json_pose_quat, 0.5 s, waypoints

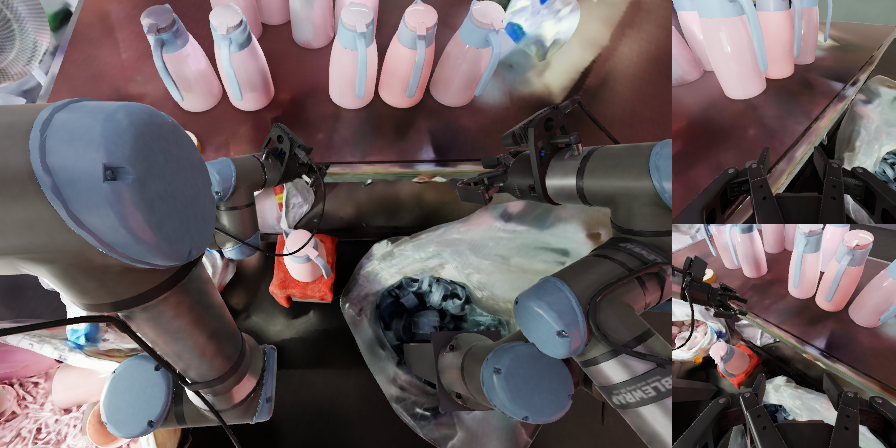R 358 -262 239, 50 32 -80, 55 -84 0, 76. L 503 30 69, 53 -59 -61, -74 -67 0, 61. Camera 75 0 750, 34 -2 -94, -3 -100 1
{"right": {"position": [0.358, -0.262, 0.239], "rotation": [0.089, -0.910, -0.271, -0.301], "gripper": 0.076}, "left": {"position": [0.503, 0.030, 0.069], "rotation": [0.182, 0.819, -0.365, 0.404], "gripper": 0.061}}

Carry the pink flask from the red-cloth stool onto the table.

{"right": {"position": [0.342, -0.173, 0.107], "rotation": [0.187, -0.803, -0.471, -0.315], "gripper": 0.067}, "left": {"position": [0.436, 0.149, 0.035], "rotation": [0.261, 0.731, -0.510, 0.370]}}
